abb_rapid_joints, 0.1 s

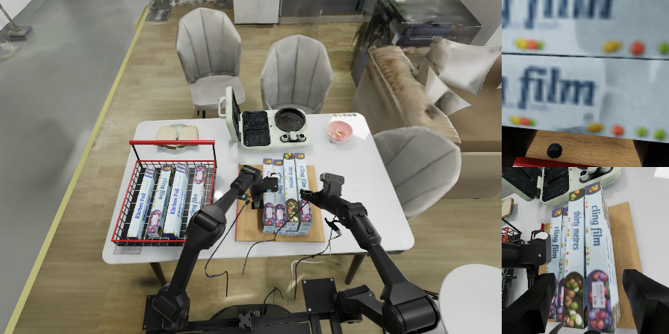R joints 12 66 -53 10 35 16, 321 -198 237, 67 24 -70, -2 -94 -34, 68. L joints -33 135 -119 -7 65 63, 423 -16 53, 12 -19 -97, -99 6 -13, 82. Camera -118 30 1055, 57 -1 -82, -4 -100 -1
T_ROB_R: MoveAbsJ [11.9,66.3,-53.1,10.1,34.6,16.5], vmax, fine, tool0;
T_ROB_R: g_MoveTo 67.7;
T_ROB_L: MoveAbsJ [-33.5,135.3,-119.1,-7.5,65.0,63.2], vmax, fine, tool0;
T_ROB_L: g_MoveTo 82.5;

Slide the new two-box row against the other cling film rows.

T_ROB_L: MoveAbsJ [-33.9,136.2,-119.5,-9.4,65.6,63.2], vmax, fine, tool0;
T_ROB_L: g_MoveTo 83.4;
